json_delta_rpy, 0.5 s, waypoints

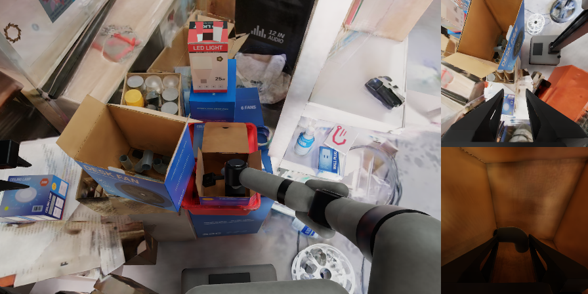R 381 -20 65, -16 -2 -99, 99 -8 -15, 54. L 275 419 526, 18 -41 -89, -98 -6 -17, 40. Camera 44 49 1023, 48 -3 -87, -5 -100 0

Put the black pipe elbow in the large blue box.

{"right": {"position": {"x": 6.9, "y": -4.0, "z": 191.4}, "rotation": {"roll": 0.9, "pitch": -1.4, "yaw": 0.1}, "grip": 0.49}, "left": {"position": {"x": 0.1, "y": 0.2, "z": 0.1}, "rotation": {"roll": 0.1, "pitch": -0.1, "yaw": -0.1}, "grip": 0.45}}
